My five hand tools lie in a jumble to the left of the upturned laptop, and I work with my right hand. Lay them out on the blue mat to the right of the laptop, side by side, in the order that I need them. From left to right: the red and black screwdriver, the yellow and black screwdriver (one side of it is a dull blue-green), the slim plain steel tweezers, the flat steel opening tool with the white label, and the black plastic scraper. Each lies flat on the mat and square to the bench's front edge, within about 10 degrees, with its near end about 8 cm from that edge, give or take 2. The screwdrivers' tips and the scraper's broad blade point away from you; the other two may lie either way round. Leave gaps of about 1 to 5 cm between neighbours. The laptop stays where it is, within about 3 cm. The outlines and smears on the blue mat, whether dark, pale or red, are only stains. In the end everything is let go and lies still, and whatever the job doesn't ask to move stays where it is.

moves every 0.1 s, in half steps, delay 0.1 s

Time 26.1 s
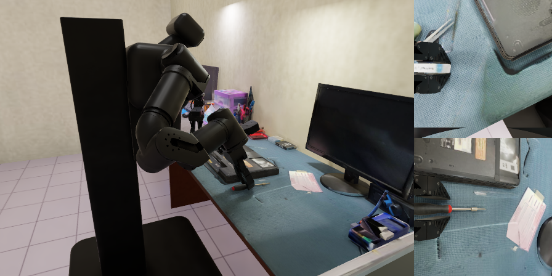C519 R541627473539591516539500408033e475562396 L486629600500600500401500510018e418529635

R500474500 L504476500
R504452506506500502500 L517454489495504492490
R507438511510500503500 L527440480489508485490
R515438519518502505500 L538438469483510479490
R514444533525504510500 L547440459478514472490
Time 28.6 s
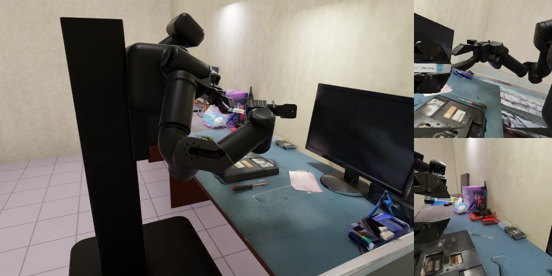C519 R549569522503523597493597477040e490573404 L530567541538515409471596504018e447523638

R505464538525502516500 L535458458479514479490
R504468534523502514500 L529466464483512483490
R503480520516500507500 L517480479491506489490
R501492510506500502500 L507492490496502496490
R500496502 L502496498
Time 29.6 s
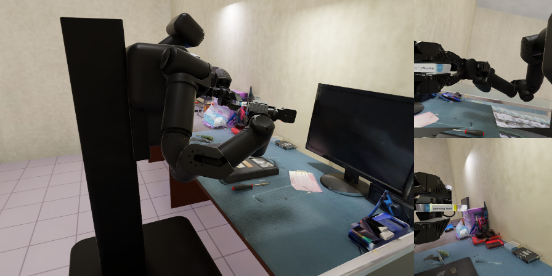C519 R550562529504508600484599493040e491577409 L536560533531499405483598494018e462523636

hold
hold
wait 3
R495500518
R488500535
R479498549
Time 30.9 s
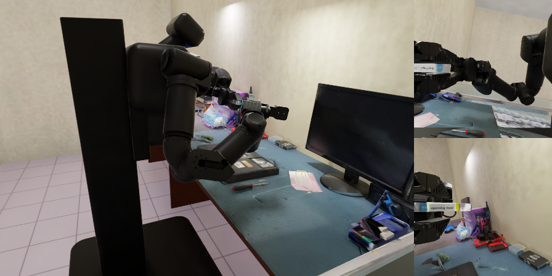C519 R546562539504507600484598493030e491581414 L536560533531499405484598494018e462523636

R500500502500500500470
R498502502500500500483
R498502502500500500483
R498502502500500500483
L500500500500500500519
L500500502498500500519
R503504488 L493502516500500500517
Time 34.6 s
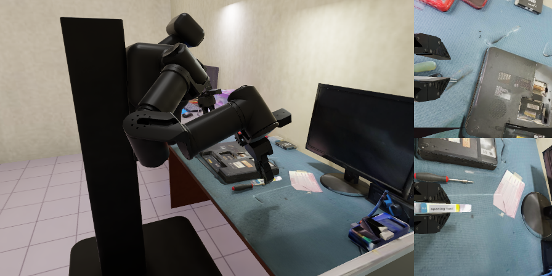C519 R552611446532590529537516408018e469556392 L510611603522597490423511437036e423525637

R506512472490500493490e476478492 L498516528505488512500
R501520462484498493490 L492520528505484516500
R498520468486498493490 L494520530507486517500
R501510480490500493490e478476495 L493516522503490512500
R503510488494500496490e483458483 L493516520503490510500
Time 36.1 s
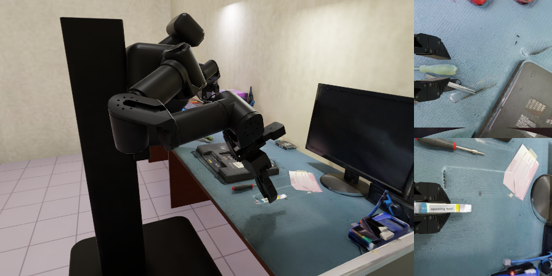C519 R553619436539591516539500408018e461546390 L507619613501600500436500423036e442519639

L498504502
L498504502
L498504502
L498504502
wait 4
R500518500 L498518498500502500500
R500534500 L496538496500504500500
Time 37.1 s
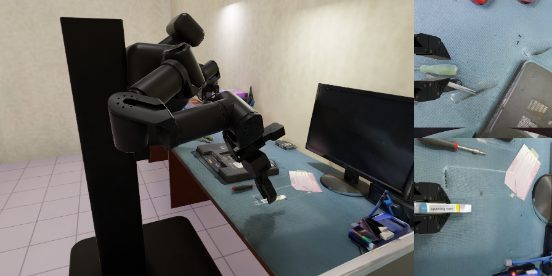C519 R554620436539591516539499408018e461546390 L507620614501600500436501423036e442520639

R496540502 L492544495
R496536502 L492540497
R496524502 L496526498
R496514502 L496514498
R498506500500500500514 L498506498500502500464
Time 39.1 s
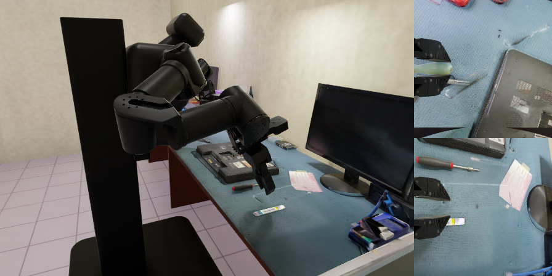C519 R552612447532590529537517409030e467545388 L509613605519598493424511436025e427524637

R504464554525504512514e537474480 L525452450494526468490
R502466552523504514514 L524454447492524467490
R500468554523502514511 L523458449492524467490
R502466556523502512500 L519460449494524470490
R500466558525502514500 L519460449494524470490
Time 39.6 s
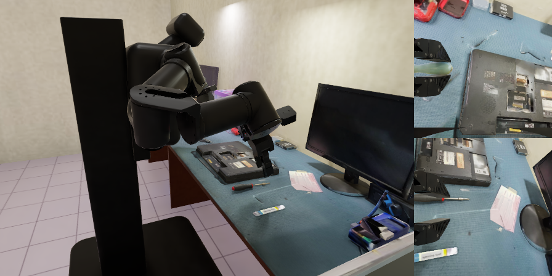C519 R552603462522584549531542415043e476541384 L515602592543588480417530453025e410531632

R500468560525502514500 L524460447494524468490
R502468558523502512500 L521462449492524469490
R500466560525502514500 L520464447492524469490e475522480
R500466562525502514500 L523466453494522470490e483520487
R500468560525502514500 L525462452494522468490
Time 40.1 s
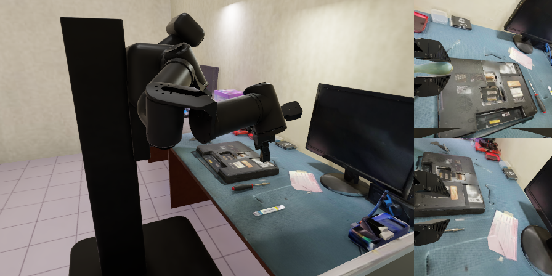C519 R552594478514573567523564426043e483540383 L520593578559572463419551470025e403535627

R498468560525502514500 L525460452494524468490
R498466560525504514500 L525462452492524469490
R498466562525502512500 L525462452494524470490
R498466562525502512500 L525462454494522468490
R498466562525502514500 L525460452494524468490
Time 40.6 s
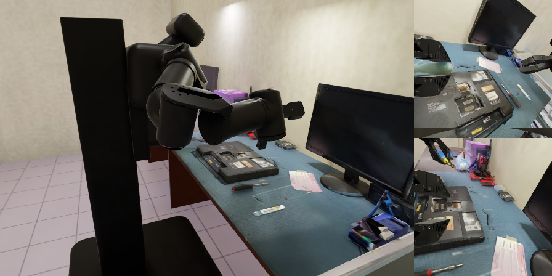C519 R551585493508557582512581443043e489540384 L526583564566550445432571482025e408534630

R496466562525502514500 L523464451494524470490
R498466560525502514500 L523462451494524470490
R496464562525502514500 L521462451494524470490
R496464562525500514500 L523462451496524468490
R494464562525500514500 L523464449496524468490
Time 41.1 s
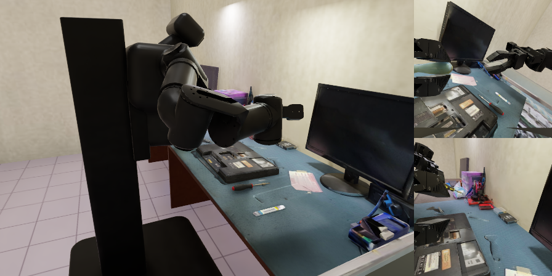C519 R551575509504536593500593464043e496541385 L531573550563528428451587491025e425527636

R496464560525502514500 L521464449494526470490
R494464560525502514500 L519464449494526472490
R492464560523500512500 L521462451494524470490
R494464560523500512500 L519460449494524470490
R493470550519500511500 L517468457496520476490
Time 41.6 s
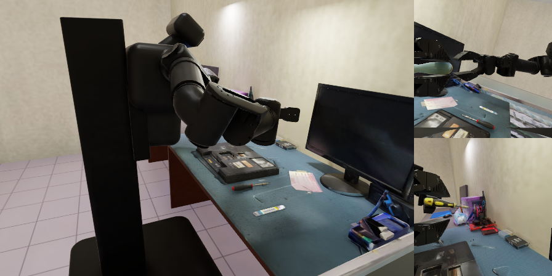C519 R551565524504514599488598486043e507539386 L536564537550507414475597494025e448518639

R493478540515500509500 L514472467495516480490
R494488524510500505500e536476506 L509484483497508488490
R495498510e518484503 L505492492498504494490
R496500502 L502494498
L502494498
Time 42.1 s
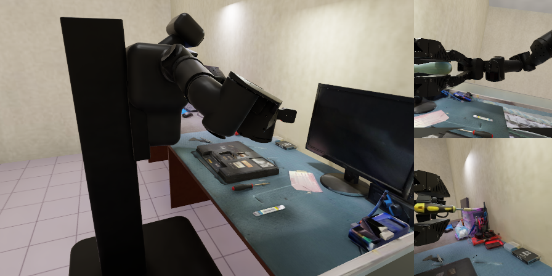C519 R550562529504507600484599493043e514535388 L537561532543502410483598494025e458516637

L502494500
L502494498
L502496498
L500498500
hold
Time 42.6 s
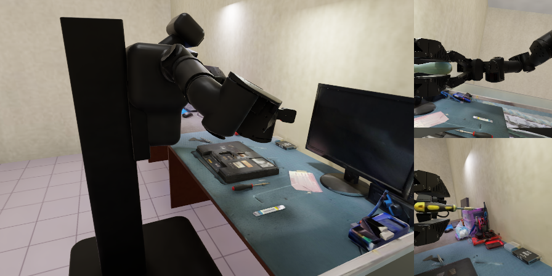C519 R550562529504507600484599494043e518531390 L537560532543501410484599493025e458516637

hold
R493500518498500502500
R484500535498502504500
R475500544
R473502546498500502500
R472516532492496499500e450640501
R477512516496496502500e398714469
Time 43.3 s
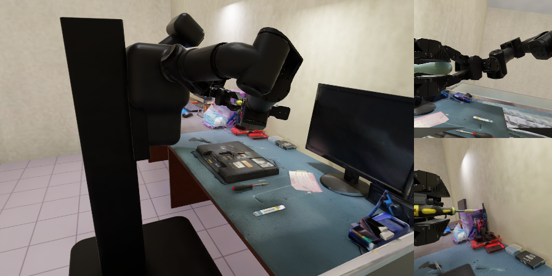C519 R545561540504508600482598493043e532516396 L537560532543501410484599493025e458516637

R504508496498502502460e383710456
R513510489496504500460e388682460
R513508487498504498466e396660467
R511508489498504498477e406644474 L500504500
R511508489498504498477e411634476 L502504500
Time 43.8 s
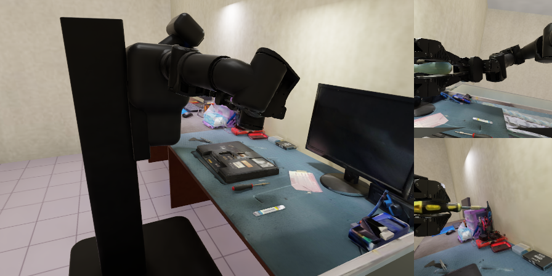C519 R544561541504508600481598493024e530525395 L537560532543500410485599493025e458516637

R511508491498504500477e417626480 L502504500
R511508493e423620483 L502504502502498502518
R511508493e427612485 L502504504502498502518
R513508481496502500490e437576480 L493504520500498502516
R516512467e451530477 L486500529500498502507
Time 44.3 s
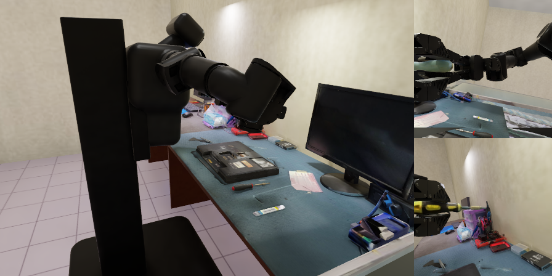C519 R545561540504508600482598493024e527527393 L537561533544501410483598493040e454517637

R515526451486502493490e412568470 L481514545505490512500
R508538444477498488490e394588467 L474526554509484521500
R504538436471498484490e368622463 L470528554508480527500
R509538426467498480490e348646462 L473530550510478529500
R510542418465498478490e336666463 L475530548510478529483
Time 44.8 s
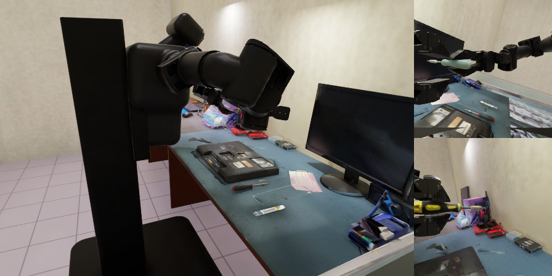C519 R545569530503522597487597478024e521520389 L531569547554519418465594498042e436522638

R510544414464498475490e332678467 L475530548508476529483
R508544412462498473490e333686475 L475530548508476529487
R506544414462498473490e341688483 L473528546508478529495
R501542420462496473490e356680492 L475526548510478527500
R499542428464494473490e379662504 L477526549510478527500
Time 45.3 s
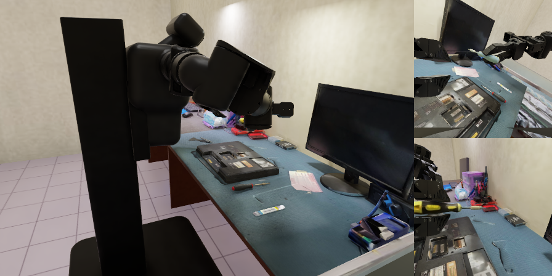C519 R546579513505547588500588453024e506525384 L524580561561543434440580497026e411533632

R496538438466494474490e409630512 L475528546510478527500
R500532448470494474490e439580512 L473532548510476529500
R505522454477496480490 L473532548510476529500
R504530446475496484490 L473532546510478529500
R500536444473496484490 L473532546510478529500
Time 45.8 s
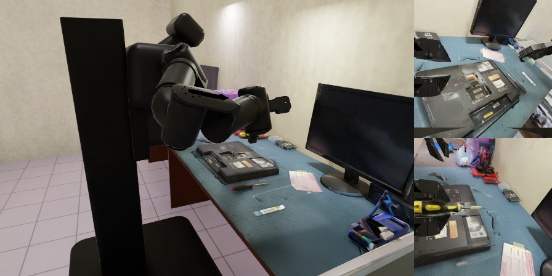C519 R545589497512568572518570431024e489540384 L517589575559566453422562490026e399538624

R498536446473498484490 L471534546510478531500
R498536446473498484490 L471536546510478531500
R498536446473496486490 L471534546510478529500
R498536444473496486490 L471536546510480529500
R498536444473498486490 L471536546510480531500
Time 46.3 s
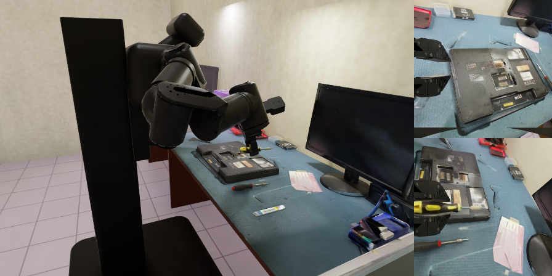C519 R545599482520582553529547416024e483539383 L510599589546584471411540477026e399537625

R498536446473498486490 L471538548512478531500
R496536448473496486490 L471536546512478531500
R496536448473496486490 L469538546510480531500
R492538447473496486490 L471538544510480531500
R491538451475496488490e469512508 L471540542510480529500
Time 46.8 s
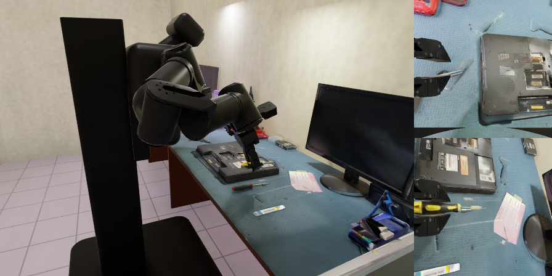C519 R545609468532589531536519409024e477539384 L503609603525596489410519461026e407533630

R491534461479498491490e473516508 L474534532508484525500
R496524472485498491490 L476528524505486520500
R497512490494498496490 L487514511501492512500
R496514494496500500490 L489512509501494510500
R499518492494500498490 L489514513503494510500
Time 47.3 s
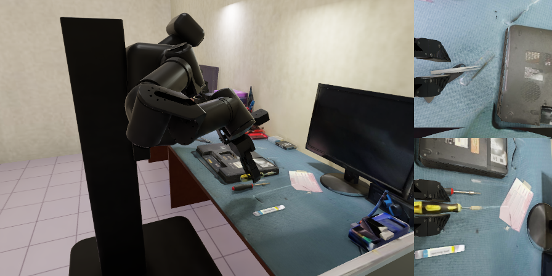C519 R544614461537591520538505408024e472541385 L499615610511599496412507452026e416529635

R499518492 L489514513503494510500
R498514494498500498490 L489514507501494510500
R499512492496500498490 L492512505501494508500
R496510496 L492510505502496506500
R496508498498500500490 L492508503502498506500
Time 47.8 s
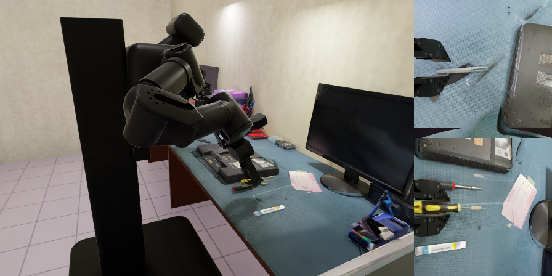C519 R544617459539590517538501408024e471541385 L497617613505600499415503448026e421527636

R498506498 L492506501
R498508498 L492506501500498504500
R500510498e496514506 L490508501500496506500
R498508500e496514506 L492508499500496506500
L496504498
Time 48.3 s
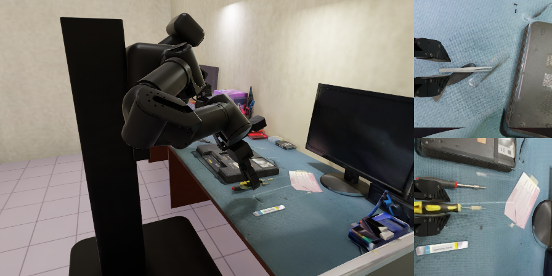C519 R544619458539591517539501408024e470542386 L496619614501600500416501446026e424526637

L496502498
L496502496
L496500496
L496500496
L498500498
L498500498
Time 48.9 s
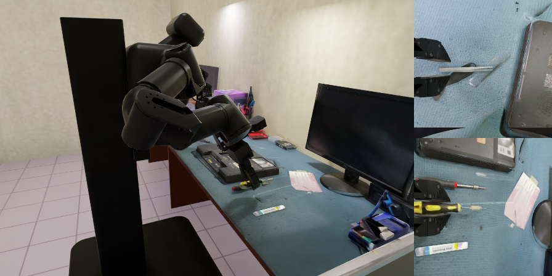C519 R544619458539591517538501408024e470543386 L496619614500600500416500446026e425526637

hold
R500518498 L498520496500498500500
R498536498 L498540496500494500500
R494538502 L496540498500494500500
R494534504 L496530502
R498522504 L498520500
R498512504 L500514498
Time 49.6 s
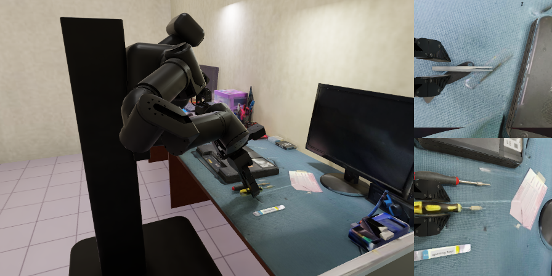C519 R543627458539591516538500408024e469545387 L496627613501600500418501443026e427526638

L500510500
L500508500
R500498502500500500514 L500504500500498500474
R500498500500500500513 L500500498500500502474
R500500502500500500511 L504500502500500500482
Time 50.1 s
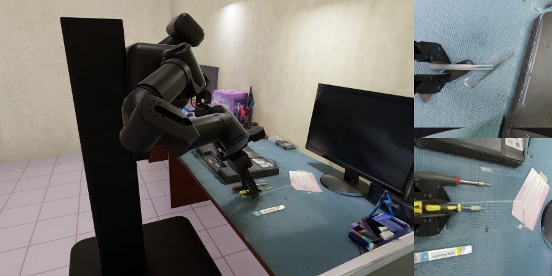C519 R543628458539591516538500408031e469546387 L495628613499600499418499442010e428526638

R500500502500500500505 L506500506502500498491
L504500504500500498491
L502500502500500498491
hold
R500486500 L502488500
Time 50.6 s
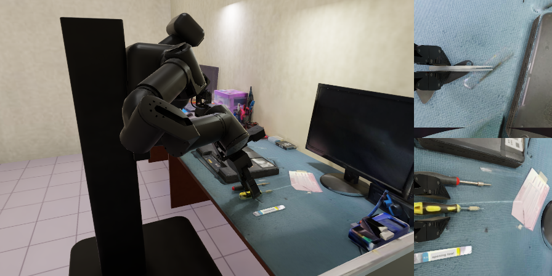C519 R543628458539591516538500408035e469545387 L495628613501600499418500442010e428526638

R500472500 L502476500
R504452506504498500500 L511456485492496499491
R503440512510496501500 L520442471482494499491
R508438527520492499500 L535440456474492496491
R509444541530490500500 L542444445466488496491
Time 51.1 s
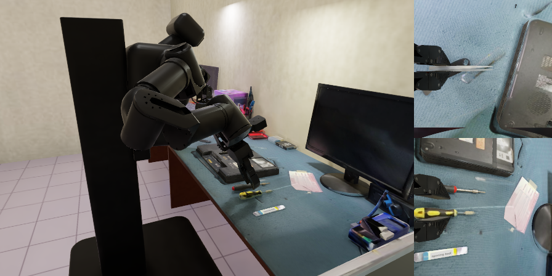C519 R543617462537590524540508409035e469543386 L496620608499600490420493440010e427525638

R511448547534490500500 L546446441464486496491
R511450551534492502500 L546448443464486496491
R511454547532492502500 L544454445468488496491
R513458545532492500500 L542458449470488496491
R510472531522496501500e495522510 L529468464478492497491
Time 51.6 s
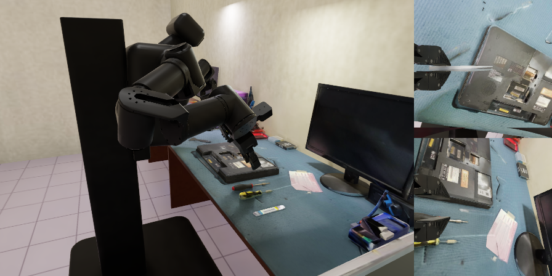C519 R544603477530577557549539422035e465543388 L507607590504590457428473436010e430522638

R510472531522496501500 L525470464478492499491
R509462545530492502500 L528466448470490500491
R508474533522494501500 L525472462476492498491
R508474535522494501500 L525474464478492499491
R507466547530492502500 L528466448470490498491
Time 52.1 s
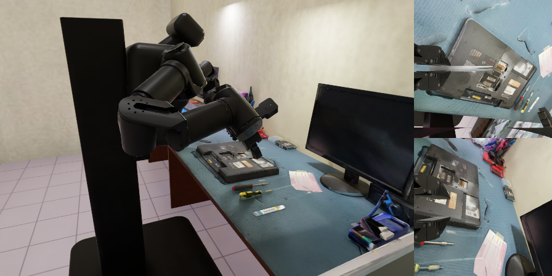C519 R546596486526565572552553433035e466548389 L512601581508580441432461437010e432522639

R508472535524494502500 L523472459476492498491
R508472535522494501500 L523474461478490501491
R507466545528492502500 L529464450472490498491
R506474536524494502500 L523472459476492498491
R506474536524494504500 L521474461476492498491
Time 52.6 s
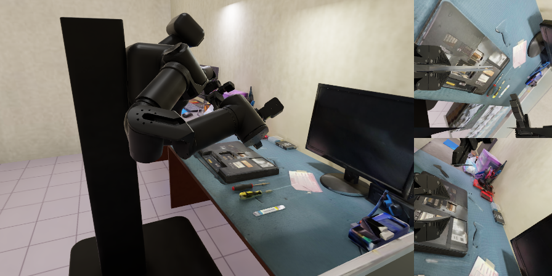C519 R547587497519544588555569453035e470553391 L520592568516563424438447443010e435522639

R507464547530490504500 L525466450470490500491
R505472538524492502500 L519474459476492500491
R505470540524492502500 L521472455474492500491
R506458553534490504500 L530460442466488500491
R508454561538490505500e536548529 L533458434464488500491
